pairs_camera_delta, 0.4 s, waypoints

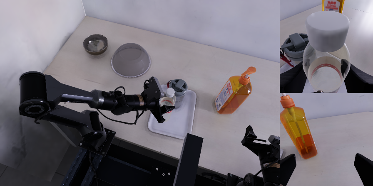R 438 150 706, 29 -58 76, 93 37 -7, 100. L 107 35 775, 84 1 55, 32 81 -49, 55. Camera 851, 0 -52 -85

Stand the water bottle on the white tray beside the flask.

R: position x=+0 y=+0 z=+0 | L: position x=+9 y=+23 z=+23 rotation rx=-0.2 ry=+0.5 rz=+2.1 grip=-34
